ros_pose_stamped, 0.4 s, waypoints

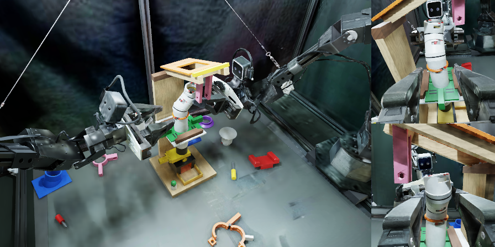R 226 -42 265, -10 90 42, 100 8 6, 36. L 214 36 237, 17 -99 1, -98 -17 -10, 46. Camera -225 189 633, 67 -32 -67, -42 -91 1
right_pose: {position: {x: 0.2264, y: -0.0422, z: 0.2654}, orientation: {x: -0.347, y: -0.414, z: -0.583, w: 0.607}}
right_gripper: {position: 0.0357}
left_pose: {position: {x: 0.2136, y: 0.0361, z: 0.2371}, orientation: {x: 0.514, y: -0.481, z: 0.566, w: 0.429}}
left_gripper: {position: 0.0462}

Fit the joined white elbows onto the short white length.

right_pose: {position: {x: 0.2231, y: -0.0439, z: 0.2642}, orientation: {x: -0.460, y: -0.314, z: -0.601, w: 0.573}}
right_gripper: {position: 0.0000}
left_pose: {position: {x: 0.2136, y: 0.0360, z: 0.2373}, orientation: {x: 0.513, y: -0.481, z: 0.566, w: 0.429}}
left_gripper: {position: 0.0469}
